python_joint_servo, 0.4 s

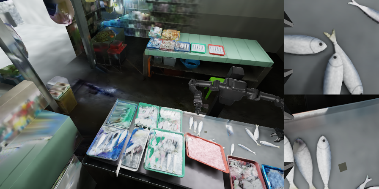R joints 17 -73 -18 -129 -6 42 81, 336 -345 191, 4 33 -94, 99 -16 -2, 72. L joints 42 91 20 -73 23 -18 -67, 349 559 121, 10 -33 -94, -99 -16 -5, 72. Camera 1717 -632 1717, -66 -26 -71, -37 93 0
right.servo_j([0.305, -1.274, -0.317, -2.256, -0.109, 0.727, 1.417])
right.gripper.move(0.072)
left.servo_j([0.725, 1.580, 0.349, -1.270, 0.395, -0.312, -1.162])
left.gripper.move(0.072)

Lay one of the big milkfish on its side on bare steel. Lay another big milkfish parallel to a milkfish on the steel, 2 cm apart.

right.servo_j([0.428, -1.808, -0.253, -2.313, -0.394, 0.758, 1.052])
left.servo_j([0.981, 1.855, 0.274, -1.226, 0.464, -0.269, -0.908])
